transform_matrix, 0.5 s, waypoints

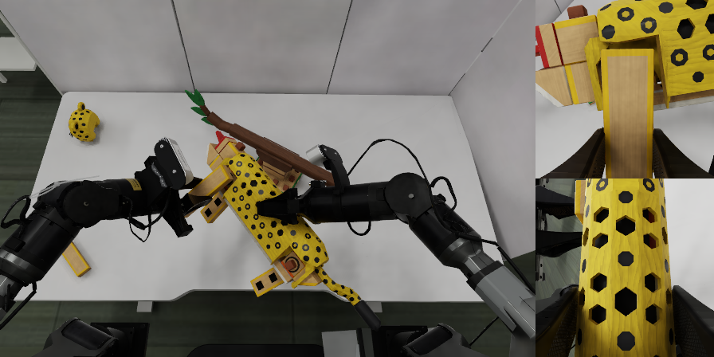R 220 -20 293, 11 86 -50, 34 -50 -80, 62. L 251 114 279, 39 -59 -71, -87 -49 -6, 31. Camera 4 -2 856, 43 -1 -90, 2 -100 2
right matrix: 0.935 0.337 0.113 0.220 0.078 -0.504 0.860 -0.020 0.347 -0.795 -0.497 0.293; gripper: 0.062
left matrix: 0.313 -0.867 0.387 0.251 -0.636 -0.495 -0.592 0.114 0.705 -0.061 -0.707 0.279; gripper: 0.031

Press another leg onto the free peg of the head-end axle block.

right matrix: 0.933 0.342 0.111 0.219 0.078 -0.494 0.866 -0.020 0.351 -0.799 -0.488 0.294; gripper: 0.021
left matrix: 0.376 -0.839 0.393 0.243 -0.587 -0.544 -0.600 0.117 0.717 -0.005 -0.697 0.284; gripper: 0.000
